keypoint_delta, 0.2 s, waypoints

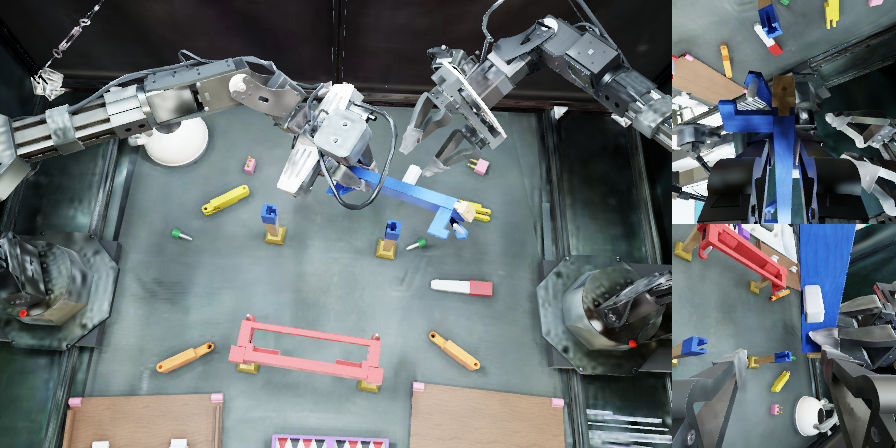R 122 634 329, -71 48 -51, -62 -77 14, 57. L 52 634 298, 70 67 -24, 48 -21 85, 14. Camera 924, 1 94 35, 100 -1 0

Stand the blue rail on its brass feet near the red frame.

R495481498496490489499476489 L500500500493503488507497512
